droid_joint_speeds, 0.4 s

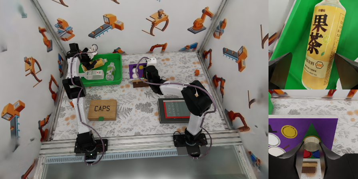R joints 35 104 60 27 30 10, 462 -83 141, 96 5 -26, 6 -100 0, 29. L joints 10 152 146 -48 29 65, 634 360 69, 59 -40 -70, -77 -53 -35, 87. Camera -193 27 950, 52 -1 -85, -5 -100 -2

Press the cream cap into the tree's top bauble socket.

[0.00, 0.00, 0.00, 0.00, 0.00, 0.00, 0.74, 0.00, 0.00, 0.00, 0.00, 0.00, 0.00, 0.09]
